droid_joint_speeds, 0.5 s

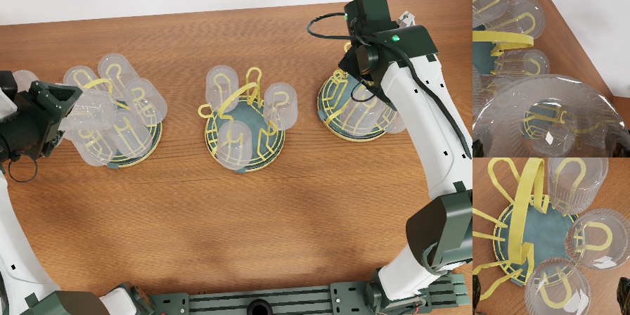R joints 8 103 98 -67 26 52, 403 -261 228, 35 -40 -85, -75 -66 0, 92. L joints 30 82 82 -60 46 -22, 342 311 301, 67 -44 -59, 31 -55 77, 77. Camera 15 32 903, 34 0 -94, -6 -100 -2

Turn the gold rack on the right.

[-0.01, 0.13, 0.17, -0.07, 0.05, 0.09, 0.00, -0.34, -0.25, -0.45, 0.77, 0.16, -0.71, 0.61]
